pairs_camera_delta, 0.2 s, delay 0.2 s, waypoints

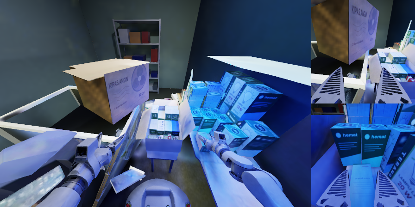R 393 262 712, 10 -3 99, 99 8 -10, 90. L -235 173 494, 0 -27 96, 100 3 1, 119. Base. Camera 716, 0 -81 -58

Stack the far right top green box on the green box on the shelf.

R: position x=-1 y=-73 z=-54 rotation rx=+0.0 ry=-1.0 rz=+0.0 grip=+2 | L: position x=+0 y=+0 z=+0 | base forward=+0 left=+0 turn_left=+0.0
